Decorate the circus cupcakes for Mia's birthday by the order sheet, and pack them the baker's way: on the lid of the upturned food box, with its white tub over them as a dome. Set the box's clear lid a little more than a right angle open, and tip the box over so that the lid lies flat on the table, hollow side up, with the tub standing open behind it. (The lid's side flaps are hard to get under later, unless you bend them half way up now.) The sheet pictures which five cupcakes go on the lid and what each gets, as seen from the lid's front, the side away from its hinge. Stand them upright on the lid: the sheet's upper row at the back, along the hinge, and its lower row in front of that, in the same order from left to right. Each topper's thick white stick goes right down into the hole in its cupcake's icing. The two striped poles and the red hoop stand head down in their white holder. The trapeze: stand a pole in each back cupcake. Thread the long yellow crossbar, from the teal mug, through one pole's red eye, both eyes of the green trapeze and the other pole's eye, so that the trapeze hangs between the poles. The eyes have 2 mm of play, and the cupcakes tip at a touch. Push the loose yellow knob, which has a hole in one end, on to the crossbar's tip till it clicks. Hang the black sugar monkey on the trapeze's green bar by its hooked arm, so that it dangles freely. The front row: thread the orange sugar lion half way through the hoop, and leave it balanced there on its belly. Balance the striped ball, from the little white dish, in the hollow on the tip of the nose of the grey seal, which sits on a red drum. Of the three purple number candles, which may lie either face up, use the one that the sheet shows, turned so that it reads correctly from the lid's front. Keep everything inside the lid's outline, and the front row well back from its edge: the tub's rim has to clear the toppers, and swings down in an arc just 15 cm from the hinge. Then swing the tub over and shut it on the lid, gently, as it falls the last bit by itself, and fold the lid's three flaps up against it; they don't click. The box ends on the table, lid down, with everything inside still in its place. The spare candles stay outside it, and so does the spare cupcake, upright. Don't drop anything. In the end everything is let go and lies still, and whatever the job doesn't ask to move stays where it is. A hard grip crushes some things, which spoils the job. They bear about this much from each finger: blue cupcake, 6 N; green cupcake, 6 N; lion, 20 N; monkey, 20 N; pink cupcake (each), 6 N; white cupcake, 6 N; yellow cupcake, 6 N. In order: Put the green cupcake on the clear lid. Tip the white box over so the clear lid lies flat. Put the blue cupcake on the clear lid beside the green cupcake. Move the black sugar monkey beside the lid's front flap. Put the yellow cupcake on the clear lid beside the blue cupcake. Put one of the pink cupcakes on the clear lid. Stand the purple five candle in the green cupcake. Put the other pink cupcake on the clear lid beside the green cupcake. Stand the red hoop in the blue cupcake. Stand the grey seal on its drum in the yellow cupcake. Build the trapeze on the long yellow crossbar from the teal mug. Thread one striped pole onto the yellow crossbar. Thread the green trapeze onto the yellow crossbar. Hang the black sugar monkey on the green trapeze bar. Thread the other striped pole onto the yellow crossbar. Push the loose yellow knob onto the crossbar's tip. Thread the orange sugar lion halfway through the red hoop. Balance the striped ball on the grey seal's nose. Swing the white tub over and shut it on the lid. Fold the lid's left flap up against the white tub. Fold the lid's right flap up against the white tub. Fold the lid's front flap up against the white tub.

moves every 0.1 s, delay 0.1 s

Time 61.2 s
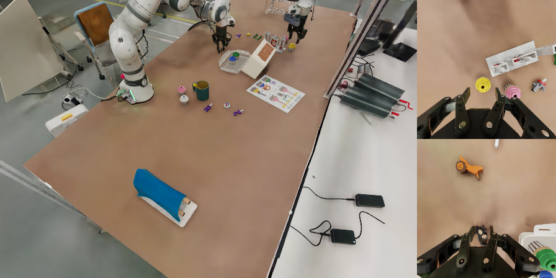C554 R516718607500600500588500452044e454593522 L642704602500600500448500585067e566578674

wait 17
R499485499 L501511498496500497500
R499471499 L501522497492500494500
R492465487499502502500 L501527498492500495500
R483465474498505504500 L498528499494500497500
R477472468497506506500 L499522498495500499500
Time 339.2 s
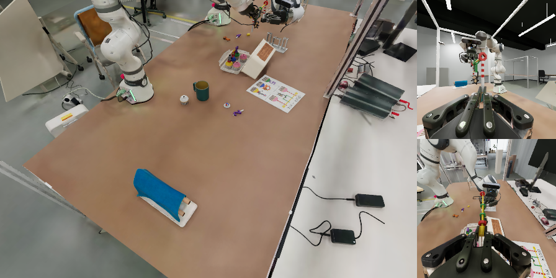C554 R553629531544563564582500443017e410554492 L572649565420484442441499581007e575583680

L502501497
L502501497
L502501497
L502501497
L502501497
L502501497
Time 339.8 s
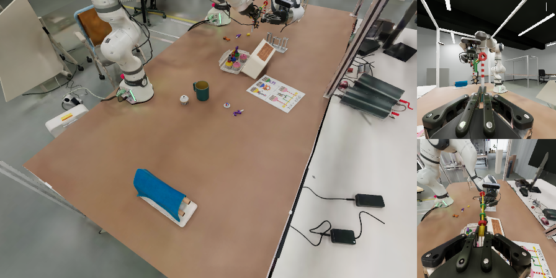C554 R553629531544563564582500443017e410554492 L572649564420484442441500581007e575583680

L502500498
L502499499
hold
hold
hold
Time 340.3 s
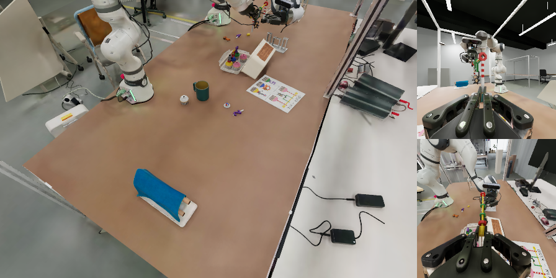C554 R553629531544563564582500443017e410554492 L573650564421484441440501580007e575583679

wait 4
L498499500
L498499499
hold
hold
L498500498
L497500496
L496500495
L495500494
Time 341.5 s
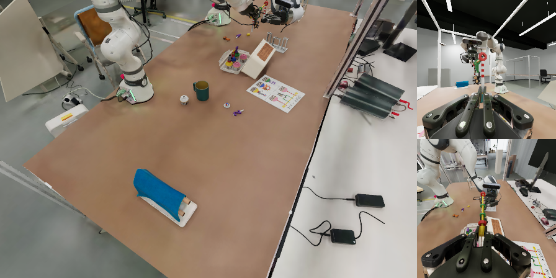C554 R553629531544563564582500443017e410554492 L573649563421484441440501580007e575583680

L495501493
L495501493
L494501491
L493501490
L492501488
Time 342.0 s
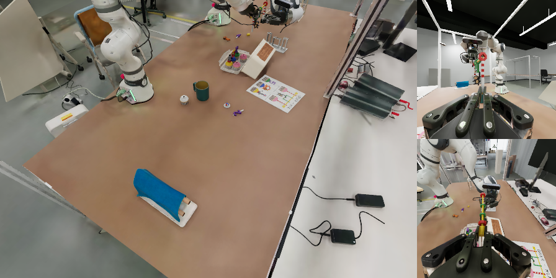C554 R553629531545563564582500442017e410554492 L571649562421484440439501580007e575583679

L492500489
L494501492
L496501494
L498500496
L499500496
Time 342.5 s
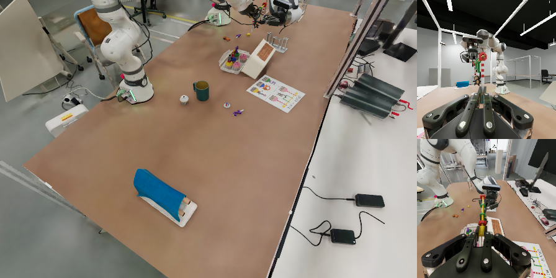C554 R553629532544563564582500443017e410554492 L570649559422484440439500579007e574583678

L499500497
L499500497
L498501497
L499501498
hold
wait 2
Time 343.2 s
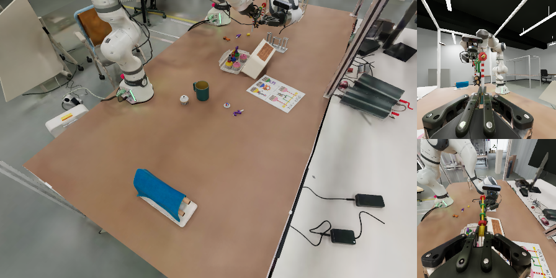C554 R553629532544563564582500443017e410554492 L569649558421483441440501580007e574584678

hold
hold
hold
hold
hold
hold
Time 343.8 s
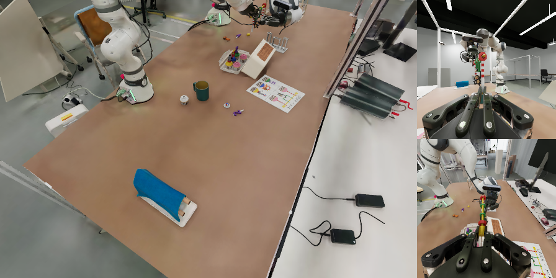C554 R553629532544563564582500443017e410554492 L570650558421484441440501580007e574584677

hold
L497499498
L495499496500500501493
L494499494499499502493
L493500492
L493501491499499503493
L493502492
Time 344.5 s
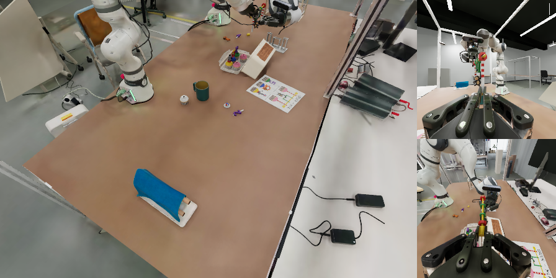C554 R553629532544563564582500442017e410554492 L568649557421483441440500580007e574584677

L495502494
L498501496
L499500497
L500500497
L500500497
L500500498
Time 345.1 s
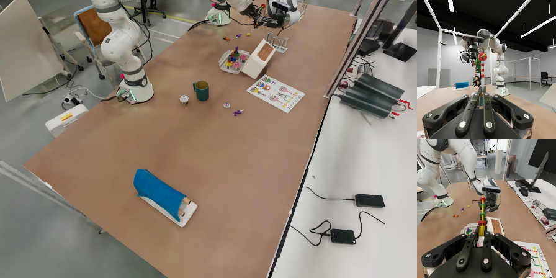C554 R553629531544563564582501442017e410554492 L567650556422481440440499580007e574585676

hold
hold
hold
hold
hold
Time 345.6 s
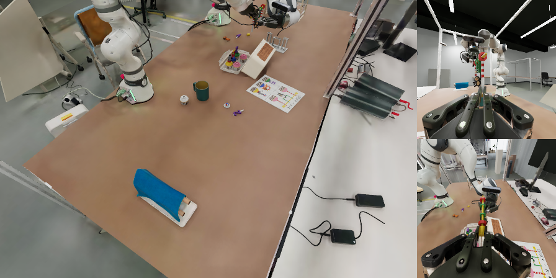C554 R553629531544563564582501442017e410554492 L567649555422481440439498580007e574585676

hold
hold
hold
L499501501499500499516
L499501501499500499516
L499501501499500499514
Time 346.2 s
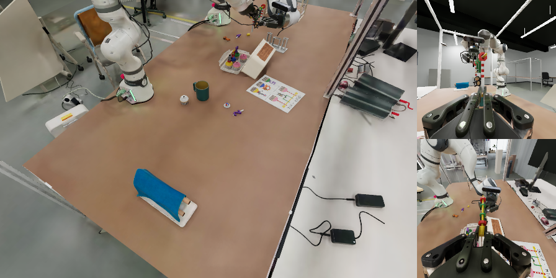C554 R553629531545563564582500442017e410554492 L567649555422481440439499579013e574585676

L499501500500500500505
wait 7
L511503509
L522506518
L528508524504501500500
L529510529507503501500
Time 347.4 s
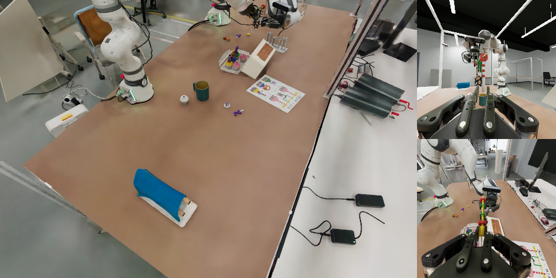C554 R553629531544563564582500442017e410554492 L570651557423481439438499578023e575585677

L519508529514505502500
L510507526520507504500
L503505524525507505500
L499503524528507504500
L498504527530506504500
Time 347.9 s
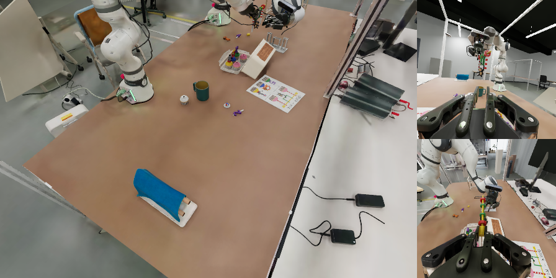C554 R553629531544563564582500442017e410554492 L577656564422489439441483579023e576584680

L497507529531504503500
L496510531532503502500
L495511532532502502500
L495512534532501502500
L495512535532499502500
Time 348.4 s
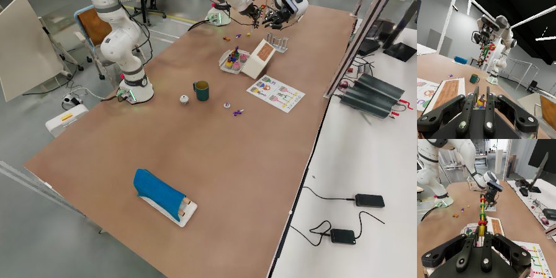C554 R553629531544563564582500442017e410554492 L578659573419505441446455571023e573579683

L495513537532498502500
L494513539532497502500
L494513540531497502500
L494514540531496501500
L494514541531495501500
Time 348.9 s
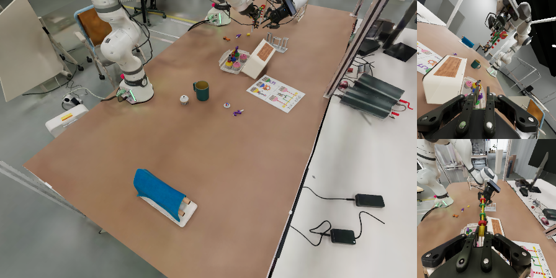C554 R553629531544563564582500443017e410554492 L578666584420522444447431549023e567572686

L493514542531494501500
L493513543531493501500
L493513543530492501500
L493513543530491501500
L493514544529491500500
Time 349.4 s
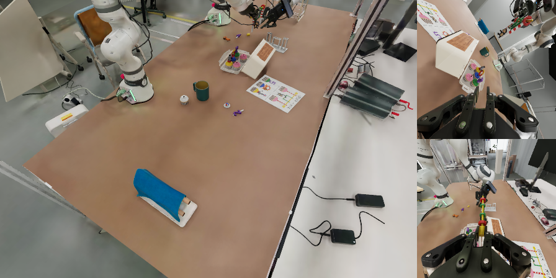C554 R553629531544563564582500443017e410554492 L578673597423539449446418519023e561566690

L493514544529490500511
L493514544529489500511
L493513543528488500508
L492513543528488499500
L492513543527487499500
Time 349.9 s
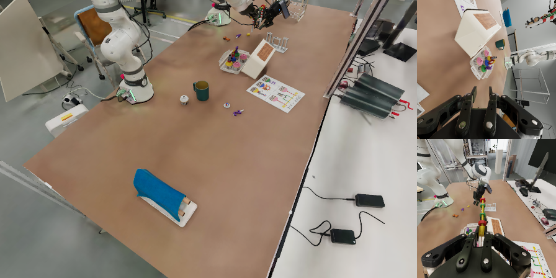C554 R553629531544563564582500443017e410554492 L577680610428554456447417484035e555562694

L492513543527486498500
L493513543526485498500
L493512543526485498500
L493512542525484497500
L493512540525484497500
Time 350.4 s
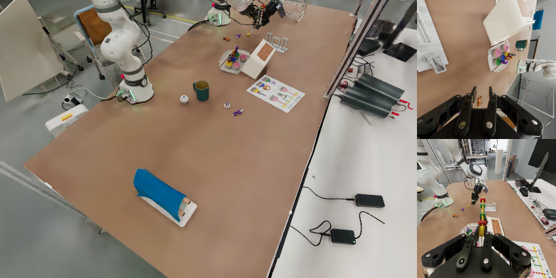C554 R553629531544563564582500443017e410554492 L577688624436567463452428451035e549558698

L492512539524483496500
L492511538524483496500
L493511537523482496500
L493511536522481495500
L494511535522480494500
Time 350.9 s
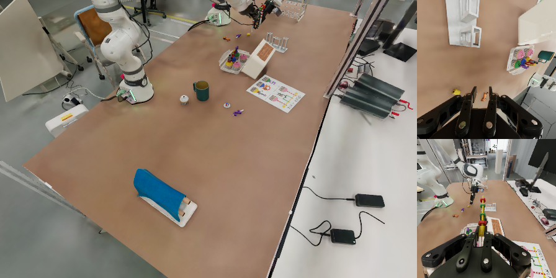C554 R553629531544563564582500443017e410554492 L576695636445579473462447424035e543555702

L493511534521480494500
L493510532520480494500
L493509530520480493500
L493509528519479493500
L494508524518480492500
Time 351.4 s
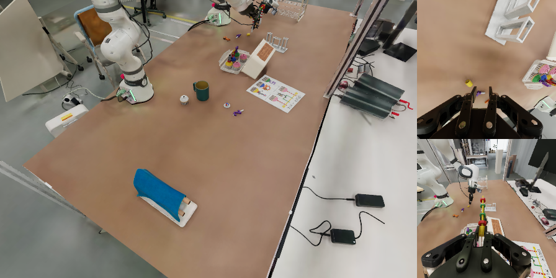C554 R553629531544563564582500443017e410554492 L575701647456588482481471406035e538554705

L494504518513485494500
L495503515512486494500
L496503513510487494500
L496503513510487494500
L496502511508490495500
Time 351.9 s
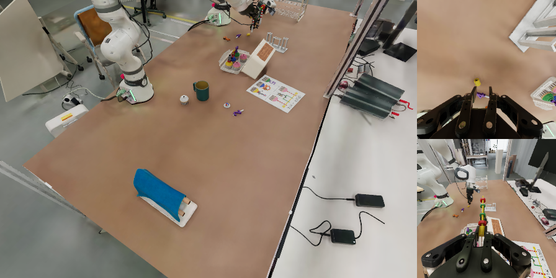C554 R553629531544563564582500443017e410554492 L574704652464593489497487401035e535553707

L496501511508489495500
L497501510509488494500
L497502510509487493500
L497501509508489494500
L497499507505493495500
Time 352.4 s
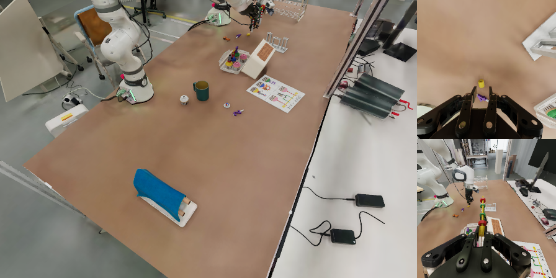C554 R553629531544563564582500443017e410554492 L573707655471595494510497401035e534553707

L498497506503496497500
L499496505502497498500
L499496504502498498500
L499496504502498498500
L499497503
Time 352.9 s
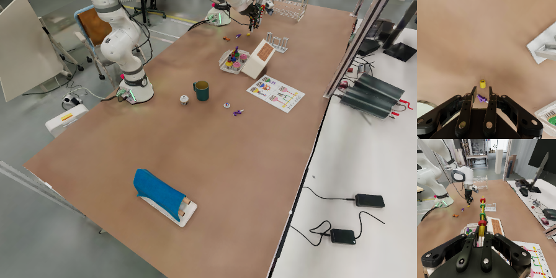C554 R553629531544563564582500443017e410554492 L573707656473596496515500401035e533553707

L498497502
L498499501
hold
hold
hold
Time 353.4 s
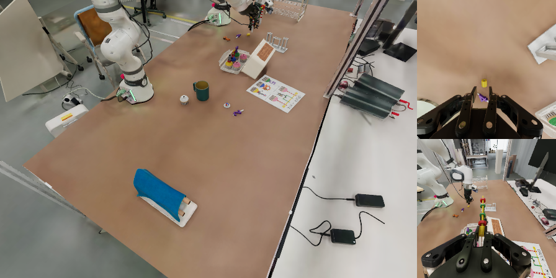C554 R553629531544563564582500443017e410554492 L573706657474597497516501401035e531552708

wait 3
L498510499
R500499500501500499490 L496516498
L494522498
L493521497
L494519496
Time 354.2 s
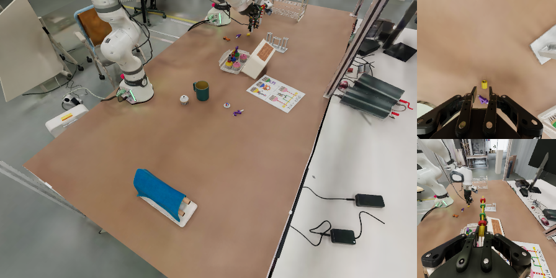C554 R553629531544563564582500443017e410554492 L572709657476597497515501401035e533553707

L495517495
L495515495
L496514495
L496514496
L497511496
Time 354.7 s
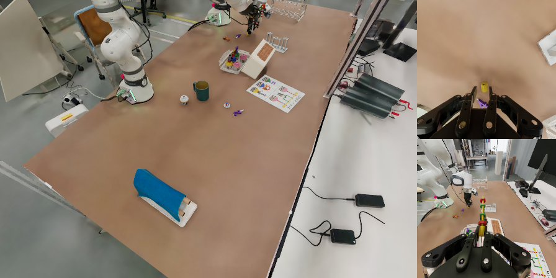C554 R553629532545562564582500443017e410554492 L571714657476597498516502401035e536554703

L497510496
L497510496
L498508496497500502500
L498507496497500502500
L498505496
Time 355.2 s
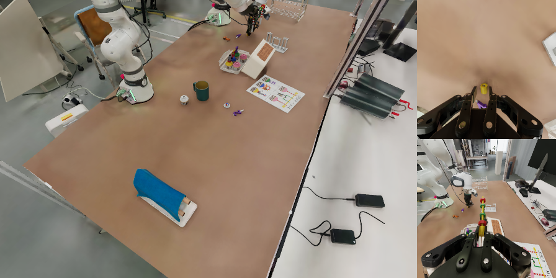C554 R553629532545562564582500443017e410554492 L570716657475597498517502402035e538554701

L499504497
L499503497
L499503497
L499503497
L500503498
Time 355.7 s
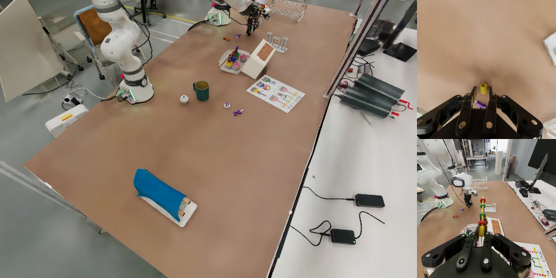C554 R553629532545562564582500443017e410554492 L569717656474597496517501402035e539555701

L501502498
L502501498
L502500498
L502499499
hold
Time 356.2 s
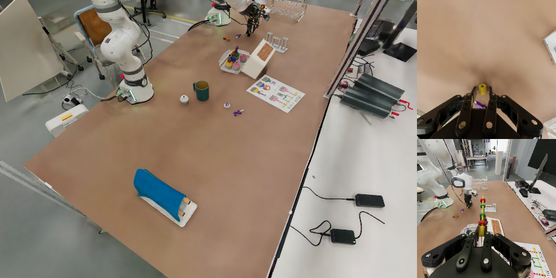C554 R553629531545562564582500443017e410554492 L569717656474596496516500401035e540555700

hold
hold
hold
hold
hold
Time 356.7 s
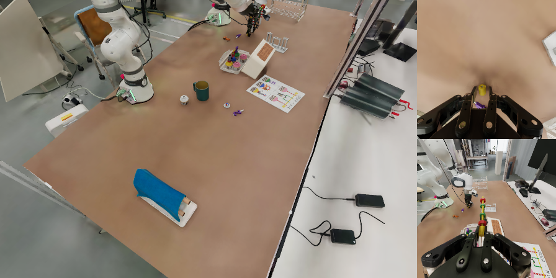C554 R553629531545562564582500443017e410554492 L570717655474596496517500401035e540555700

L499499501501501500466
L499499501501501500466
L499499501501501500470
L499499501501501500480
L499499501501500500483
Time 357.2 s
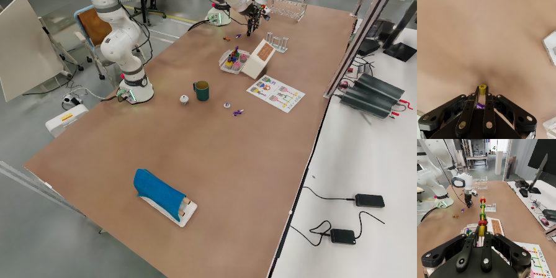C554 R553629531545562564582500443017e410554492 L570717655474596496516500401018e540555700

L499499501501500500483
L499499501501500500483
hold
hold
hold
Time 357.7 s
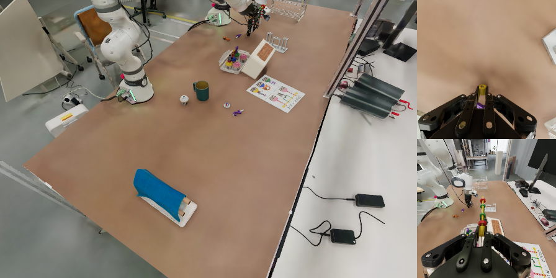C554 R553629531545562564582500443017e410554492 L570717656474597497515500401018e540555700

hold
L500485500
L500470500
L502463495497507497490
L504461491495513493490
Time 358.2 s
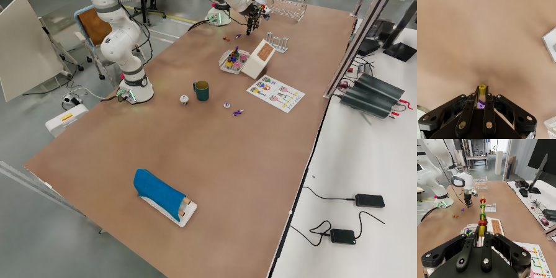C554 R553629531545562564582500443017e410554492 L569714655473596498515502401018e537554702

L504463487494519490490
L501466484493523489490
L499467480494526489490
L499466478494528489490
L500465476495528489490
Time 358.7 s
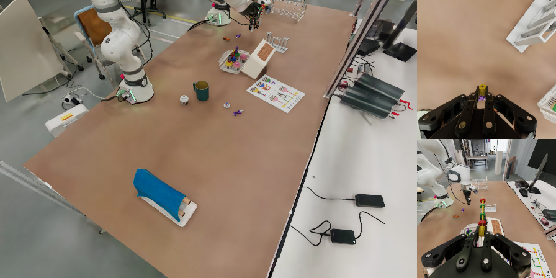C554 R553629531545562564582500443017e410554492 L572702649484599498493496400018e526552711

L501463473495529489490
L502461469496529489490
L503460465497529489490
L504459463498529490490
L504459461499529490490
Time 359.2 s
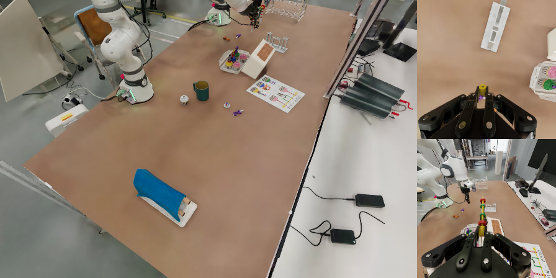C554 R553629531545562564582500443017e410554492 L573689639498600497461497408018e517551717

L504459459500529491490
L504460457500529491490
L503460455501529491490
L503460454502529491490
L503460454503529491490
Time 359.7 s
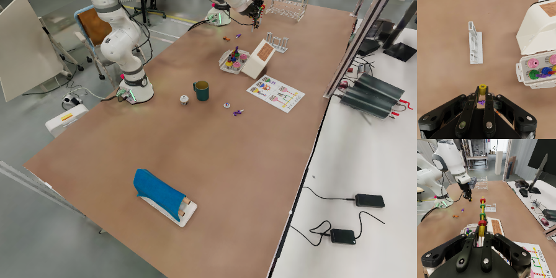C554 R553629531545562564582500443017e410554492 L576673626511599497433505426018e514552718

L502461452504529491490
L502463451505529492490
L502465449506529492490
L502467448507529493490
L502469447507529493490
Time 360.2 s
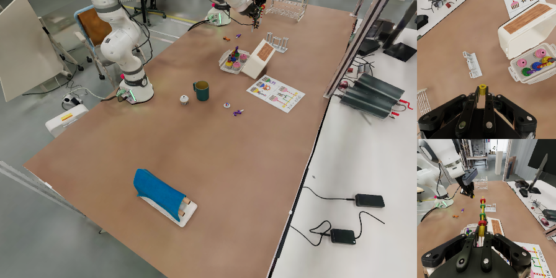C554 R553629531545562564582500443017e410554492 L578657611525597497415520451018e514552716

L501470446508528493490
L500471447509528493490
L499473447510528493490
L498474447511528493490
L497476449511528494490
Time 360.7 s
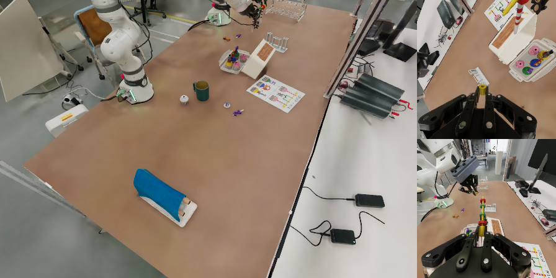C554 R553629531545562564582500443017e410554492 L580643596537593496409536481018e518552709

L497478449512528494490
L496480451513527494490
L496482452514527494490
L494484454514527494490
L493487455515527494490
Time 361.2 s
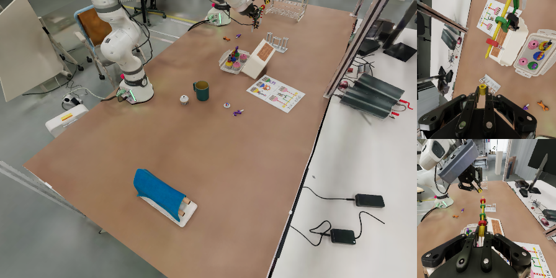C554 R553629531545562564582500443017e410554492 L581632582548587496414548514018e524553702

L493492463513522495490
L492498470511518497490
L492502475509515499490
L493503479509513500490
L493502481508512500490
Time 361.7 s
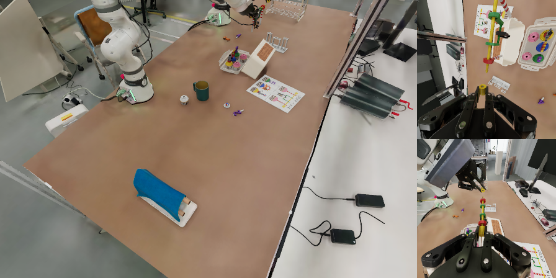C554 R553629531545562564582500443017e410554492 L580627573556583496423553536018e527554695

L492503482508512500490
L492504484506510501490
L492506487505508502490
L493507489504506502490
L493508490504505502490
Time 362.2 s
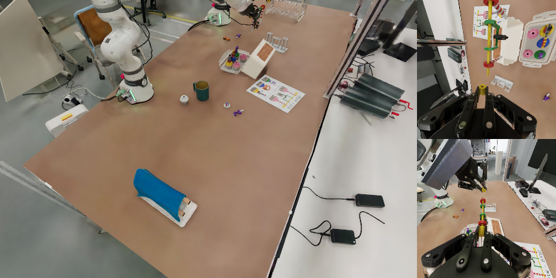C554 R553629531545562564582500443017e410554492 L580625571557582496427553543018e529555693

L493508491504505502490
L492508490503505503490
L493507492502504503490
L495505494502503502490
L497503497
